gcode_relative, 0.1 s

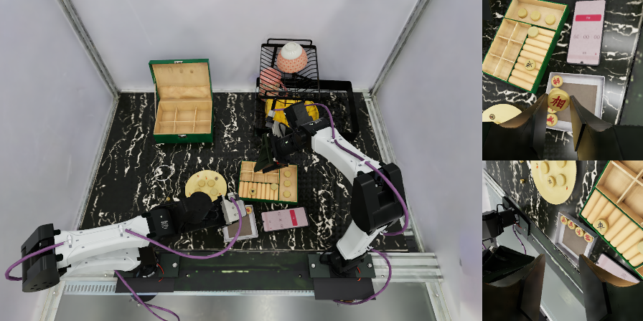R 273 -57 159, 1 75 -66, 25 -64 -72, 40. L 134 21 141, 37 -81 -46, -93 -28 -25, 25. Camera -163 -6 950, 51 1 -86, 0 -100 -1

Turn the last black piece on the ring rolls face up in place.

T1 G91 G1 X1.9 Y-2.1 Z-8.3 A-9.4 B-5.7 C2.7 S39.5
T2 G91 G1 X-1.0 Y2.0 Z-10.8 A4.7 B0.2 C0.0 S13.8
